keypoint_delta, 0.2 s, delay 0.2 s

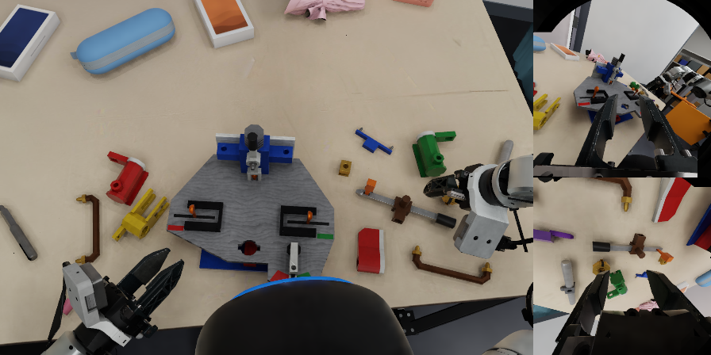R 274 614 291, -24 92 32, -94 -30 14, 53. L -122 540 164, 65 -4 76, 66 -46 -60, 30. Camera 696, 0 89 46, 100 0 0

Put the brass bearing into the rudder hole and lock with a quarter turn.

R521511495525487537510508502 L500500500503499497497504502
